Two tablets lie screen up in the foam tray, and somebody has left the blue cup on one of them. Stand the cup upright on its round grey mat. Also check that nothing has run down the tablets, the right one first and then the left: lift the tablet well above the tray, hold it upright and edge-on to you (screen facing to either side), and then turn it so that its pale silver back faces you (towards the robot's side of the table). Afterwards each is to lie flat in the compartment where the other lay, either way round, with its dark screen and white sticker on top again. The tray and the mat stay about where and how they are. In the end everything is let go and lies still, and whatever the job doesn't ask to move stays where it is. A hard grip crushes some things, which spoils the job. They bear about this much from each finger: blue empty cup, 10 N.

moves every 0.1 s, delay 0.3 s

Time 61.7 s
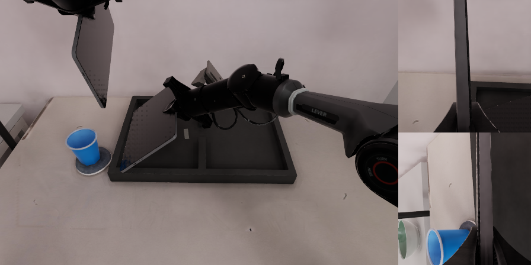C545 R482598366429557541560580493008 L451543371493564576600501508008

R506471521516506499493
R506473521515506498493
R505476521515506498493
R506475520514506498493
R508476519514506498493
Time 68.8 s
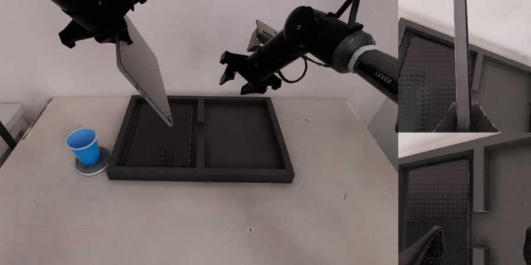C545 R523586374459579546589546500057 L469552361525575562587454521008

R535531481490498495500 L522511481487499485493
R540531478490497495500 L525512479486499483493
R530532482490497496500 L522511481487500486493
R530532480490498497500 L523511481487499485493
R532533476489498497500 L524511480486499484493
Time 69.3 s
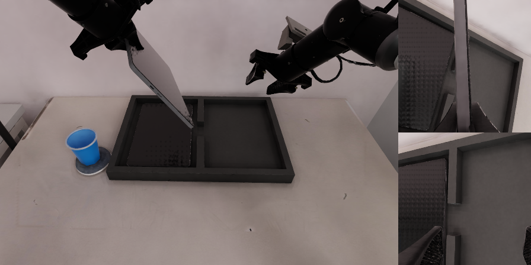C545 R538583370460579546589545500057 L475554357534576556578444528008

R536534472489497498500 L527512478484499483493
R527534477489497498500 L524510481486500485493
R526535475489497498500 L524510480485500485493
R527535470488497499500 L525511478483500484493
R531535465488497500500 L527512476481499483493
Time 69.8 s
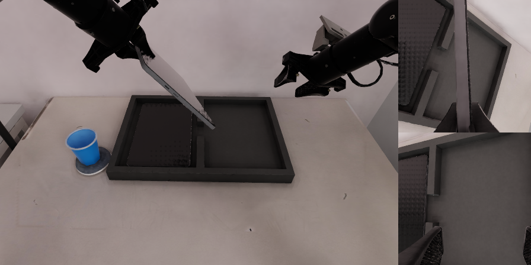C545 R553580364461579548590544500057 L480556353543576549570438536008

R523535472488497500500 L524511478483500485493
R521536470489497501500 L524512478483500485493
R521537466488497501500 L526512476482500484493
R524538461488497502500 L528512474480500483493
R517537469488498502500 L525509477482500485493
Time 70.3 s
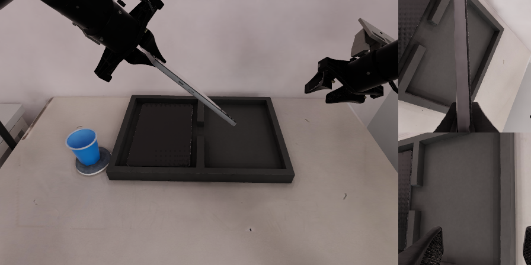C545 R565579356463578549590543501057 L484557350550575543561434544008

R506537478487497503500 L528508474480500483493
R497538486487496504500 L532510470475499480493
R494539488486496504500 L535512467471499477493
R493539489486497504500 L537512465469499476493
R494539489486497503500 L537512466468499477493
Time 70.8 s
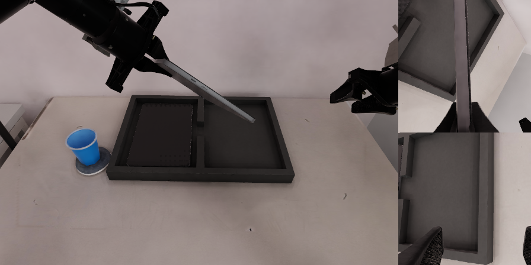C545 R572578348464578552591542501057 L489559347557574537552433554008

R494538490486497503500 L536511466467499477493
R495533492487497503500 L535510466466499477493
R496524495491498502500 L534509465465499477493
R498513497495499501500 L534506465464500477493
R499505498 L533503465464500477493
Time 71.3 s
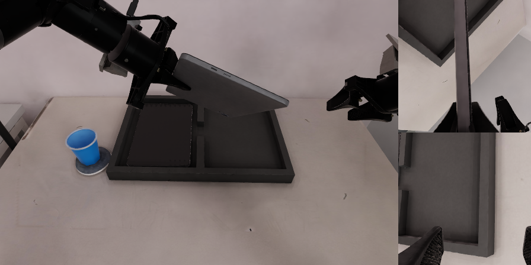C545 R571583346461580546590543500057 L497563341569568524534440573008

L532500465463500477493
L530498465464501477493
L526496468470502480493
L524493468471503481493
L524491469471503481493
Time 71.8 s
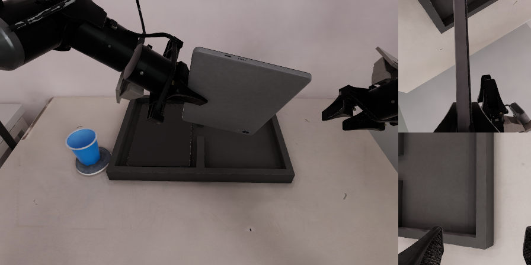C545 R571587345460582541589545499057 L504567336578561513517459589008

L524490469470503479493
L521490470474504481493
L521488470473504481493
L522486470471504480493
L522485470470504479493
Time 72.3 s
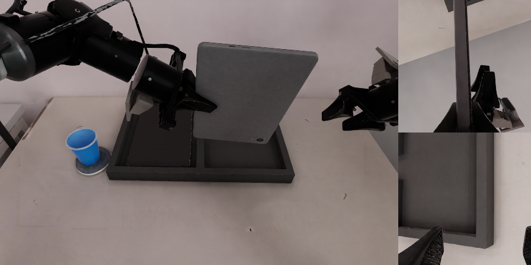C545 R571587345460582541589545499057 L508568333584554507507476597008

L520485471475505481493
L517485473479506483493
L515484474482507485493
L514483475483507485493
L514483475484507485493
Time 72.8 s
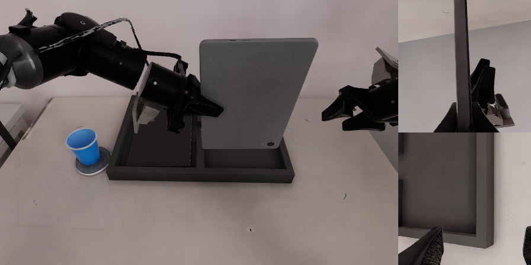C545 R571587345460582541589545499057 L510569332587549505501487599008

L514483475484507485493
L513483475485507486493
L511482477488507488493
L509482480491507490493
L507484485494506491493
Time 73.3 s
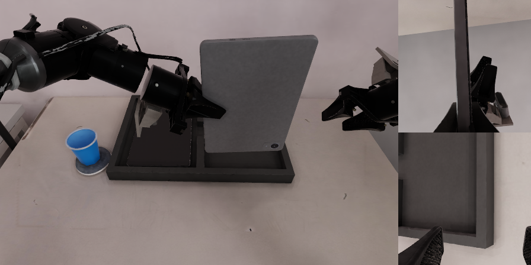C545 R571587345460582541589545499057 L511569331589546503500493600008

L505487489496504493493
L504491493498502495493
L502495497499501497493
L500498498
L500499498
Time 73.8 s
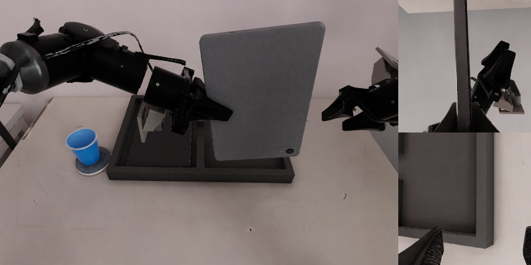C545 R571587345460582541589545499057 L513566327592538495505502600008

hold
hold
hold
hold
L500503507508501503493
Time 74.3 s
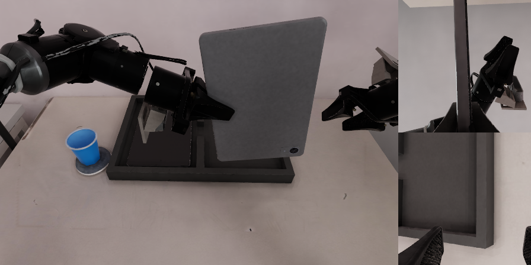C545 R571587345460582541589545499057 L514565326593537494505503600008

L500507514516501505493
L500510520522502507493
L501513525525501508493
L500514528525501509493
L499513529525501509493
L499511529526501509493
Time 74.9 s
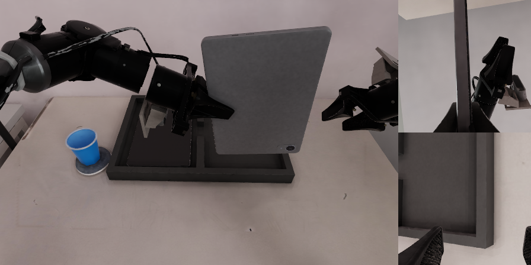C545 R571587345460582541589545499057 L514567329591541497510485598008

L498510530526501509493
L498508530527501510493
L497506531527501510493
L497504532528501511493
L496503533528501511493
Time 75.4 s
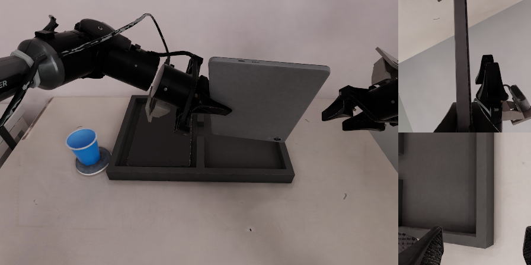C545 R571587345460582541589545499057 L514572338587549505518457589008

L496501533528501511493
L495500535529500511493
L495498536529500511493
L495497537530500511493
L495495537530500511493
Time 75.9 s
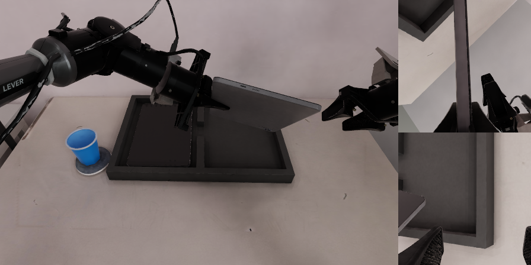C545 R571587345460582541589545499057 L514576345583555513531436570008

L495493538531500512493
L495492539532500512493
L496490540532500512493
L496489541533500512493
L497488542533499512493
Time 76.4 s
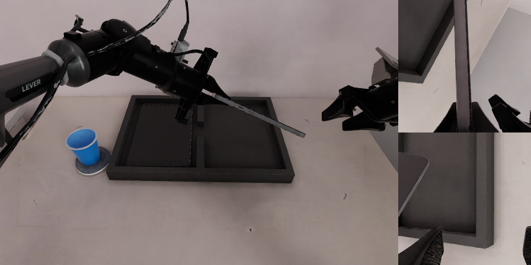C545 R571587345460582541589545499057 L515579353579557522542423549008

L499490543534499512493
L502490545535499512493
L505497542531497510493
L507499538526496508493
L506497534522495505493
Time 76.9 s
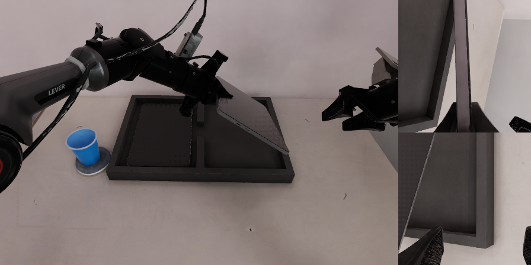C545 R571587345460582541589545499057 L518584363575558533555418518008

L504491531520494504493
L501483528520494503493
L498478527519494503493
L496476525518494503493
L495476523516494503493
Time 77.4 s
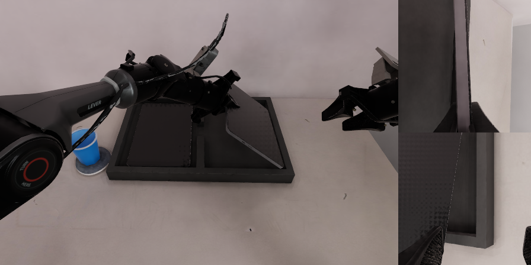C545 R571587345460582541589545499057 L524595368573557538559420507008

L495476522516494503493
L495476521516495503493
L495475521516495504493
L495476521516495504493
L494473520515495504493
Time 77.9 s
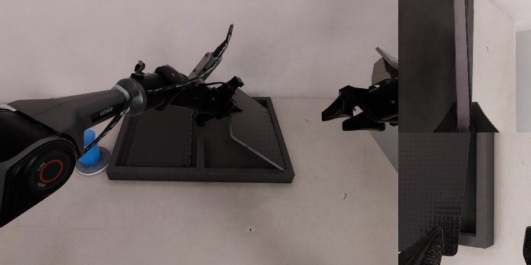C545 R571587345460582541589545499057 L526599370572556541559420505008

L493470519515496504493
L492467518515496503493
L492465518516496503493
L492465518516496503493
L491465518515496503493
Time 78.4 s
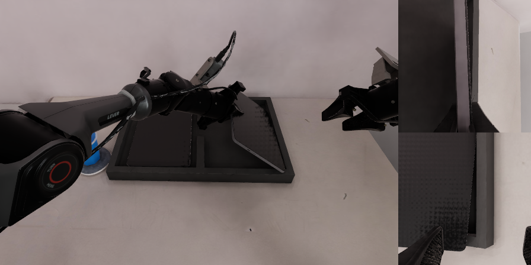C545 R571587345460582541589545499057 L527602371571556542560420505008

L492468516513496503493
L494474512510497502493
L495485508506497502493
L496497504503498501493
L498503502
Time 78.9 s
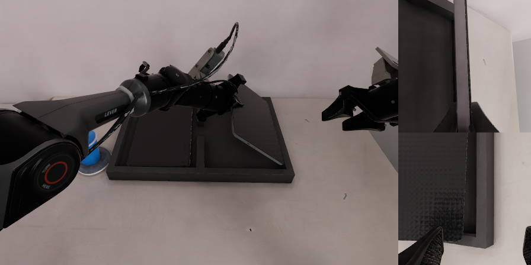C545 R571587345460582541589545499057 L526596374570553548561421498008

L498504501
L499504500
L499504500
L500502500
hold
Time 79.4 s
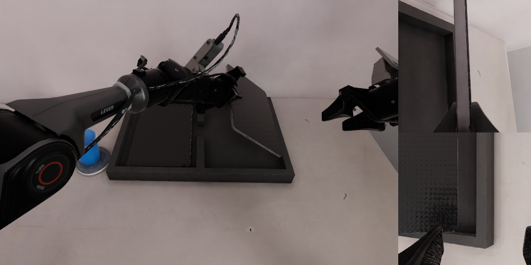C545 R571587345460582541589545499057 L525593375569551552562421496008

hold
L501507501
L502513501499500501493
L502520502498500501493
L502525502496500502493
L502526501496501502493
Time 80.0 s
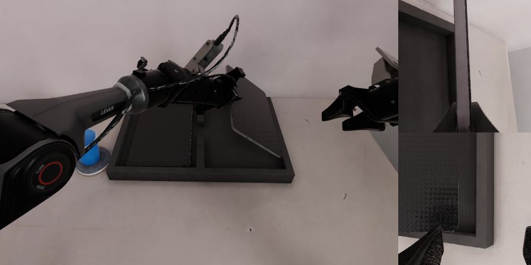C545 R571587345460582541589545499057 L525594376569551552561421496008

L503523501496501502493
L503516501
L503510501
L503504500
L503503500
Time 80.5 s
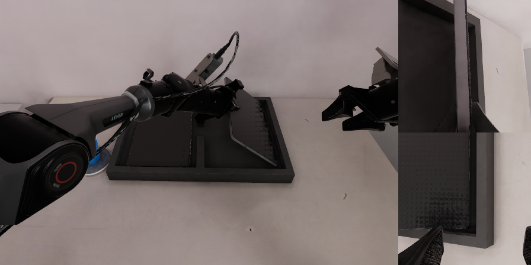C545 R571587345460582541589545499057 L525604376567555550564423500008

L504500499499501501515
L505498499499502502515
L505500498499502503526
L503506497499502506517
L500517496499503510522
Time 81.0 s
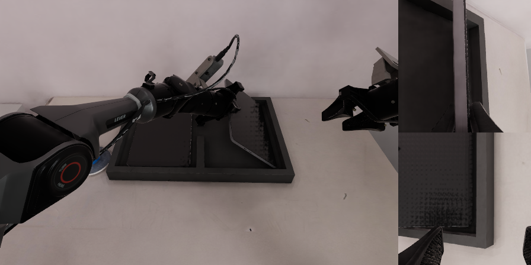C545 R571587345460582541589545499057 L526603377567554551563422501021

L497523496498502513515
L492533496498503517512
L488542496498502520506
L484546497498502521500
L483547497498502521500
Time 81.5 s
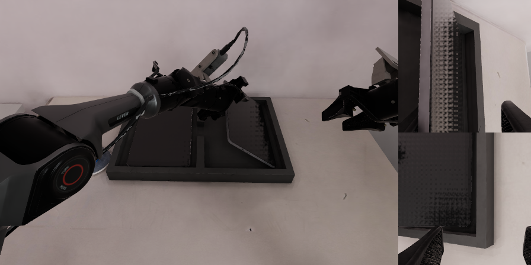C545 R571587345460582541589545499057 L526602378563558552567426500053

L485542497498502519500
L486536497498502517500
L488529497498503514500
L489525498497504512500
L490522499497504510500
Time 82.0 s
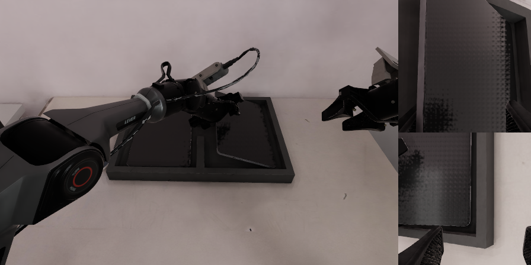C545 R571587345460582541589545499057 L520613377550571550582442500058

L489521499497503510500
L488520500497503510500
L487519500497503509500
L485515500497503508500
L483512500497503507500
